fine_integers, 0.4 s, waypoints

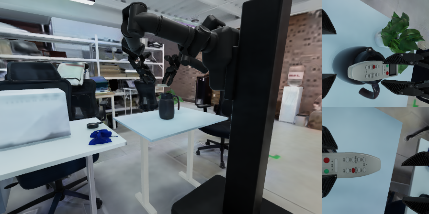R 445 70 271, -15 56 -82, 97 25 0, 39. L 442 210 290, 19 -65 -74, -96 -28 0, 62. Camera -569 879 354, 78 -59 -20, -60 -80 0
44451,7044,27077,-15940,-20638,-5082,3930,44156,20954,29020,20627,-15540,7994,6244

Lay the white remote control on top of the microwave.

45382,10601,27677,-15905,-20709,-5092,2422,44590,18872,28420,20598,-15582,7962,6186
